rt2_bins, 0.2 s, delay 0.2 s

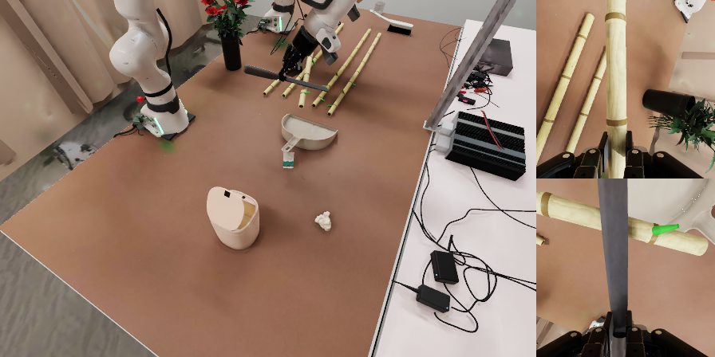R 431 -330 252, -47 -21 -86, 58 -80 -12, 17. L 374 99 250, -68 -27 -68, -60 -32 73, 21. Camera 817 -1084 770, -32 52 -79, 87 49 -3

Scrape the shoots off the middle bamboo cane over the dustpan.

0 134 110 123 127 129 129 254 128 128 128 128 128 128 254
